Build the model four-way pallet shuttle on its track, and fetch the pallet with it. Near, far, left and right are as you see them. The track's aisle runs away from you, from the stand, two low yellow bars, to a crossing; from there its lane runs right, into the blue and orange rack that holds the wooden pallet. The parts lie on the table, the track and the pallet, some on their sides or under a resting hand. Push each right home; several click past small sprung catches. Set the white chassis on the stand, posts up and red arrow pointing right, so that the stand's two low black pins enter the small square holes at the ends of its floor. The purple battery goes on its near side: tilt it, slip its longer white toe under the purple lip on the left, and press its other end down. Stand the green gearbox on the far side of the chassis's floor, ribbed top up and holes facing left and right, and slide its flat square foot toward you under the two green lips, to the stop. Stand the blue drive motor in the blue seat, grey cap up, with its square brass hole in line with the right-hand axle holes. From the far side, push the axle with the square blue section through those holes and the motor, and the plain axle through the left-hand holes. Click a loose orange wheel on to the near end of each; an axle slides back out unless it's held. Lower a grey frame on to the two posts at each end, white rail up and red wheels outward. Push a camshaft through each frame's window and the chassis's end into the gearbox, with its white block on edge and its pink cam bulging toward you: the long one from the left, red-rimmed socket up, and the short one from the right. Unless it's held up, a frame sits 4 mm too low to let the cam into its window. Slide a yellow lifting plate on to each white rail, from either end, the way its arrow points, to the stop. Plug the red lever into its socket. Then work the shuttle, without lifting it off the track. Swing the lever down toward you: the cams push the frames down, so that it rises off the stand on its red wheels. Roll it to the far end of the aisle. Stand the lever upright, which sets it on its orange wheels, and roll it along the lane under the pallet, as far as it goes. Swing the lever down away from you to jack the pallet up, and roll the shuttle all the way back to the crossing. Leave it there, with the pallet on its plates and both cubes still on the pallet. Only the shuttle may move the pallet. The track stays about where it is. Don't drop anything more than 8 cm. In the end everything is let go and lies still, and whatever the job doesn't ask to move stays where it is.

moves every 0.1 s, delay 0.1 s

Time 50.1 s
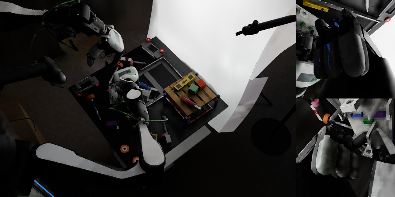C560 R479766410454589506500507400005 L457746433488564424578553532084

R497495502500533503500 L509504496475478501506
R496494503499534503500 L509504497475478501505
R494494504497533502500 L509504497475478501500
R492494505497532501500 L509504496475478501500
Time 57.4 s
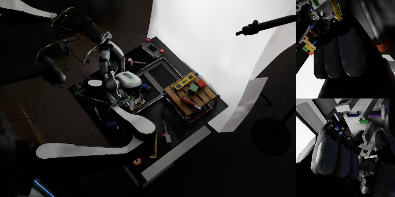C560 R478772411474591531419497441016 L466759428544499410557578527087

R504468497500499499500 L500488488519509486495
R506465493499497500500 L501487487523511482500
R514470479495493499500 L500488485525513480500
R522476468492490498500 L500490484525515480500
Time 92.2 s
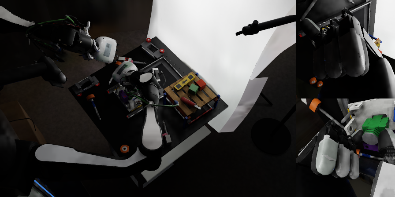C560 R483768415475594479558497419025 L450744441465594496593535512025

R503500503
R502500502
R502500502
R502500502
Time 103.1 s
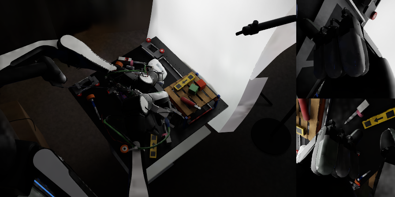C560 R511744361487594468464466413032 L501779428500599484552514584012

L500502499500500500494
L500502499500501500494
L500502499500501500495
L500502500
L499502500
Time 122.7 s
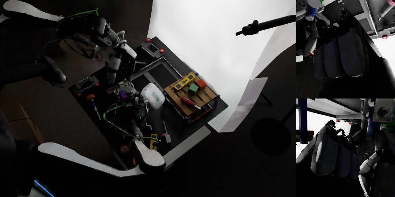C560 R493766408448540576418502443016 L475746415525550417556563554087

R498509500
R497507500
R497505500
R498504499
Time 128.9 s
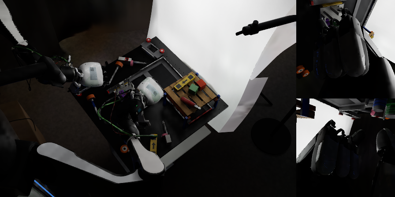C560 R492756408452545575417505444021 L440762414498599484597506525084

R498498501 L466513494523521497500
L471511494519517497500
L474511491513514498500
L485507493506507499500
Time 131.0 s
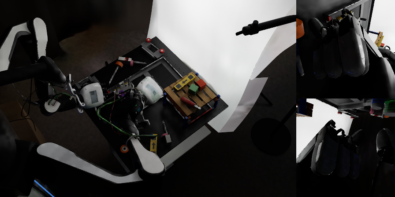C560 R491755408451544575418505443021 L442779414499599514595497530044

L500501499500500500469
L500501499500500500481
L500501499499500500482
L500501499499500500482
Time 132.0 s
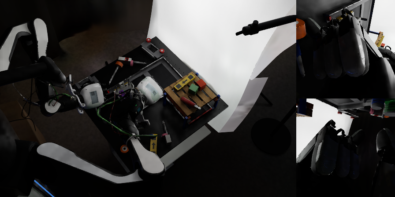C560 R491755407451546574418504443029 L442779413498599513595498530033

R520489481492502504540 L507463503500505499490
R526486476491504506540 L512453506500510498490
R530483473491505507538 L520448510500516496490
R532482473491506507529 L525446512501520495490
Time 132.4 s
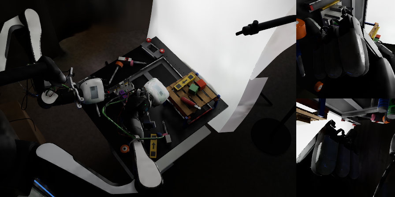C560 R499752399449554567418493444072 L448764413502599511599497516033

R530481474492506508518 L532455517503520495490
R528481475493506509511 L538465521504519496490
R522489481495505509507 L547480522504520498490
R516496486497504508506 L554491520503521498490
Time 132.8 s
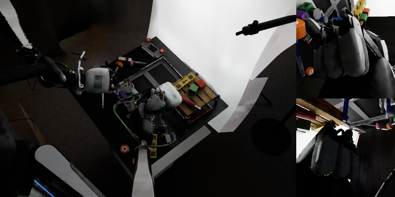C560 R508746390448558563416480449085 L463750416510599512598492483033

R508511492498502504505 L558497520502522499490
R503519497499502502505 L560499519501523500490
R501524497 L562499518500523500490
R500521498 L562500518501523500490
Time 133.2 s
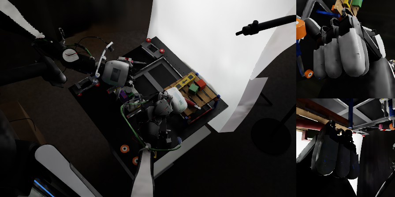C560 R510751387447557563416475452087 L485749422514599509588492454033

R499512500 L561501516501524500490
R499506500 L561504513498524500490
R500502500 L554518510496523503490
L547531509497522505490
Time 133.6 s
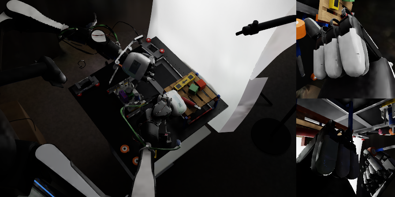C560 R510754387447557562416476451087 L507751429515599504569492428033

L538543505497520507490
L534550502497518508490
L525548497497514506490
L520545494498511504490
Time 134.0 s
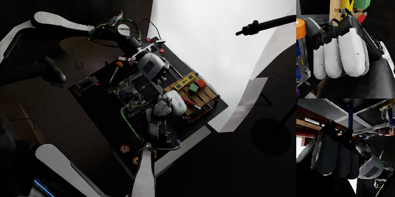C560 R510754387447558562416476451087 L518767432508600499551495414033

L511534492499506503490
L505523490
L503509492
L502502497
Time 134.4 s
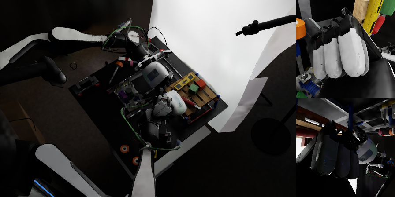C560 R510754387447558562416475451087 L520777428504600497545495411033

L501500502
L501500502
L501500502
L501499502
hold
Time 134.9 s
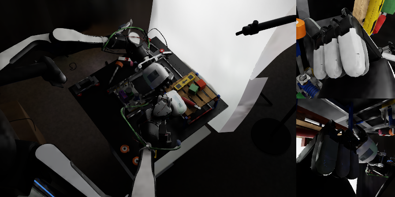C560 R510754387447558562416475451087 L520777429504600497545495411033

hold
hold
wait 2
L499500500498499499490
L497499501497498499490
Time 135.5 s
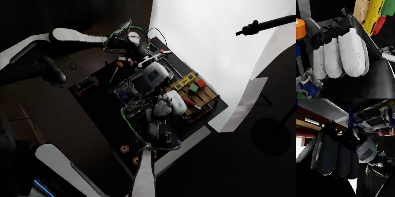C560 R510754387447558562416475451087 L521777430505600496546494411033

L495499500
L493500498
L493500496
L493500496
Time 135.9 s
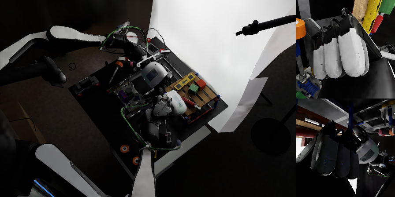C560 R510754387447558562416475451087 L519777429506600495547493412033

L496500498
L498500500
hold
hold
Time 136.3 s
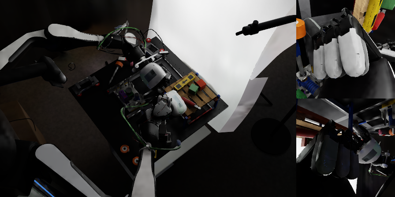C560 R510754387447558562416475451087 L518777429506600495547493412033

L497501497
L495501496
L495500497
L495500497
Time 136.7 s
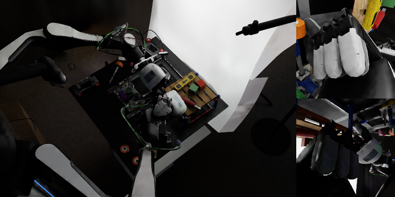C560 R510754387447558562416475451087 L516777427506600495547493412033

L494500497
L495500497
L495500497
L494500497
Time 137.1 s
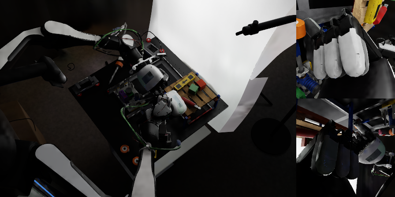C560 R510754387447558562416475451087 L515777426506600495547493412033

L495500497
L497501498
L498501499
hold
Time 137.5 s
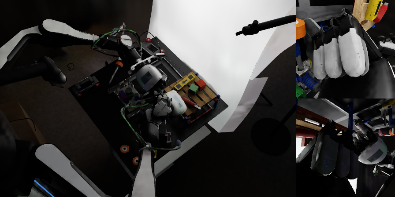C560 R510754387447558562416475451087 L514777426506600495548493413033

hold
hold
L492501494
L487501490
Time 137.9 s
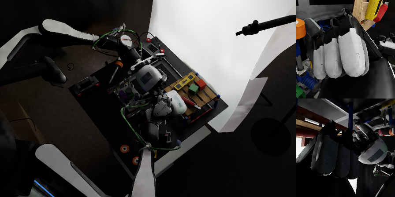C560 R510754387447558562416475451087 L513776426506600495549493413033

L484501488
L486500491
L489500493
L491500495
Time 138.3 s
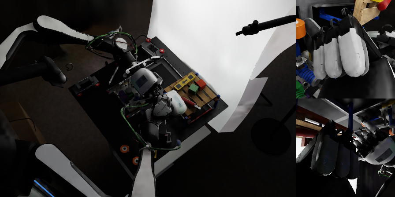C560 R510754387447558562416475451087 L508777421506600495548493412033

L492500496
L493500495
L493500495
L493500495
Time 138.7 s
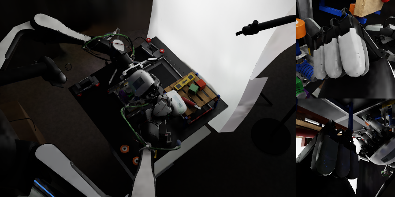C560 R510754387447558562416475451087 L505777420506600495548493412033

L495500497
L498500499
hold
hold
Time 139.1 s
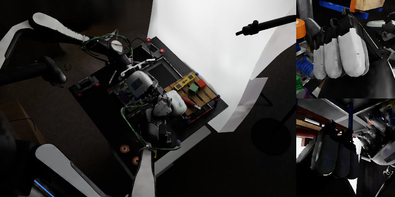C560 R510754387447558562416475451087 L504777419506600495548493412033

hold
L498500498
L496500497
L494500496
L493500495
L493500495
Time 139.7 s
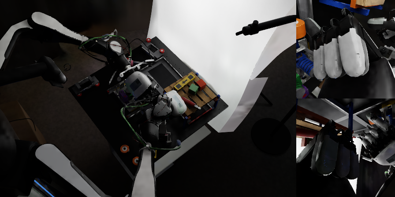C560 R510754387447558562416475451087 L502777418506600495548493412033

L493500495
L493501495
L493501494
L496501496
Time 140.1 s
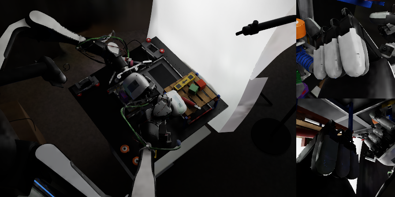C560 R510754387447558562416475451087 L500777416506600495548493412033

L498500498
hold
hold
hold
L499501499500500500516
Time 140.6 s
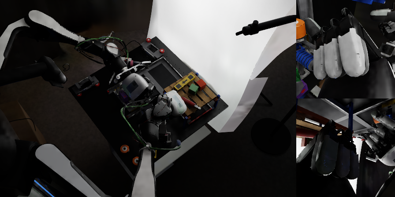C560 R510754387447558562416475451087 L500777416506600495548493413033

L499501499500500500516
L499501499500500501511
L500501500500500501506
L500500500500500500505
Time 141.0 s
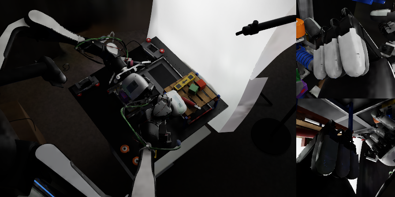C560 R510754387447558562416475451087 L500777416506600495549493413036

L500500500500500500505
L500500500500500500505
R499503491499497493471 L504491504500500500505
R497507483497495486471 L508482508
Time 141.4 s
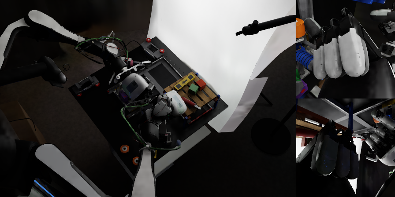C560 R510755387448559562416478451083 L500777416504600495548493413037

R494510472496491476479 L511477508
R493511467496488471492 L512477509
R492511464495482468500 L507486508
R492509464495479469500 L503494505
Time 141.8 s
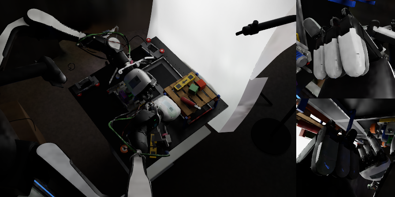C560 R507759377461575553421502439063 L503769417505600494547492412037

R492508464496475472500 L501498502
R492509465496472475500
R494509465495468477500 L501499501
R494509466494466480500
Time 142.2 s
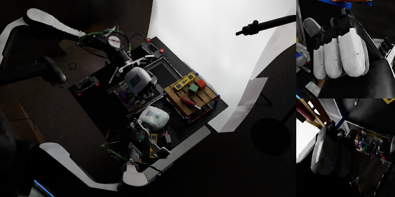C560 R503762366470587540448520417063 L503769417505600494547492412037

R495509468493465484500 L501499501
R497508470493465488500
R498507473494466491500
R497507473494465493500
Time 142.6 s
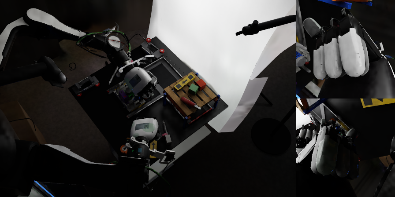C560 R499766355469593518495518402063 L503769417505600494547492412037

R496508475494466496500
R496508477494466497500
R496508477493466497500
R494508478493466498500
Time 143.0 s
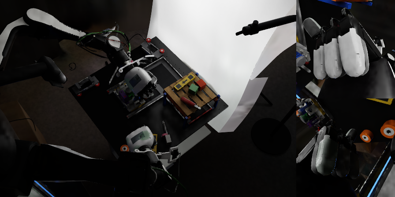C560 R496769344468595494540507408063 L503769417505600494547492412037

R497507482494472498500
R499506486495477498500
R500503493498487499500
R500501500500495500500
